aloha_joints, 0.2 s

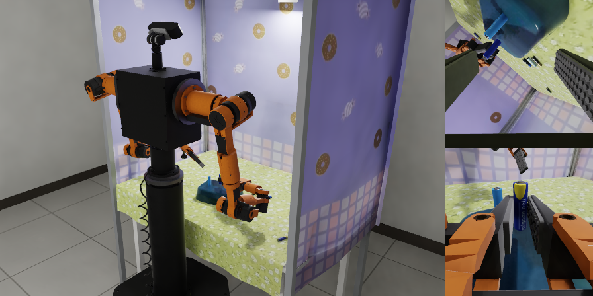R joints 103 -90 -93 -59 86 70 -106, 393 14 111, 25 95 -18, 97 -26 -1, 13. L joints -100 -93 82 -94 -57 105 -142, 424 182 136, 0 -87 -50, 72 34 -60, 71. Camera -993 -1146 938, 72 60 -34, 64 -77 0
[-1.754, -1.631, 1.423, -1.644, -0.996, 1.824, -2.477, 0.97, 1.793, -1.574, -1.632, -1.022, 1.504, 1.222, -1.845, 0.19]

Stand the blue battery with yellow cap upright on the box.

[-1.756, -1.630, 1.419, -1.642, -0.999, 1.822, -2.478, 1.00, 1.777, -1.576, -1.639, -1.023, 1.523, 1.205, -1.872, 0.16]
